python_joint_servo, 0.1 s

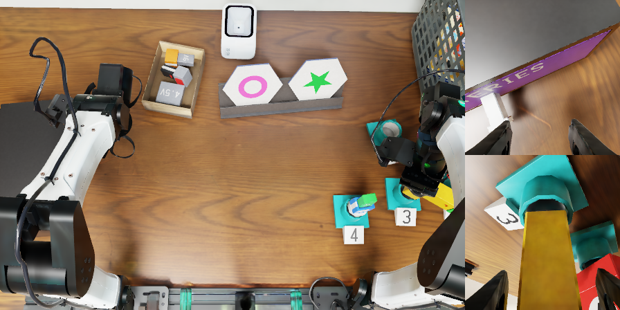R joints -17 97 69 -68 20 -73, 244 -383 113, -18 -31 -93, 85 -53 1, 58. L joints -3 97 67 -48 -32 -70, 341 325 120, 19 53 -82, 94 -34 0, 39. Camera 26 34 900, 33 -2 -94, 0 -100 2
right.servo_j([-0.298, 1.689, 1.205, -1.189, 0.347, -1.269])
right.gripper.move(0.058)
left.servo_j([-0.047, 1.693, 1.163, -0.841, -0.562, -1.226])
left.gripper.move(0.039)

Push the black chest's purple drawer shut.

right.servo_j([-0.296, 1.689, 1.212, -1.200, 0.332, -1.267])
right.gripper.move(0.059)
left.gripper.move(0.040)
